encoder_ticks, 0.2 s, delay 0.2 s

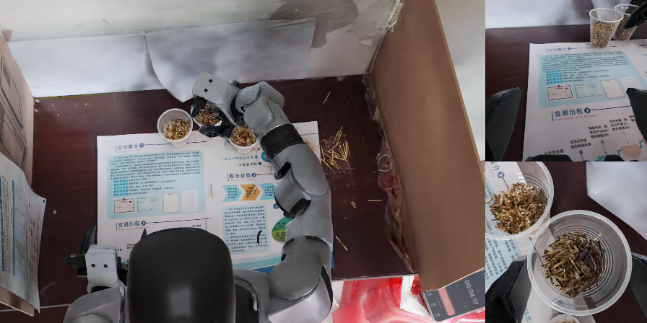R joints -70 -20 44 53 18 33 48, 390 -25 48, 24 53 -81, 90 -44 -2, 69. L joints 53 13 -9 -42 -4 -3 -5, 162 141 87, 94 -14 -31, -14 -99 0, 81. Camera -95 -55 1179, 32 -2 -95, -6 -100 0
1251,1826,2546,2649,2253,2428,2595,69,2648,2196,1948,1572,2001,2017,1992,81

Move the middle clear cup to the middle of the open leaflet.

1246,1831,2556,2656,2252,2424,2598,48,2648,2196,1948,1572,2001,2017,1992,81
